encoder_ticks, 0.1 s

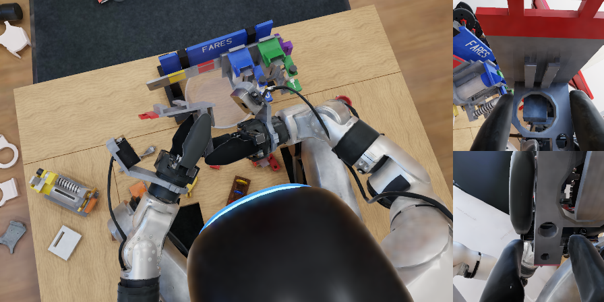R joints -42 -31 24 14 77 44 60, 232 16 415, 0 98 19, 50 17 -85, 36. L joints -18 30 -12 -15 -86 21 -18, 286 11 429, 64 -74 22, -49 -17 85, 49. Camera 118 34 942, 21 -9 -97, -38 -92 0
1571,1695,2319,2205,2922,2549,2728,36,1844,2389,1917,1872,1067,2285,1842,49

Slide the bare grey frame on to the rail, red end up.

1571,1695,2319,2205,2922,2549,2727,36,1846,2389,1918,1868,1065,2285,1837,7
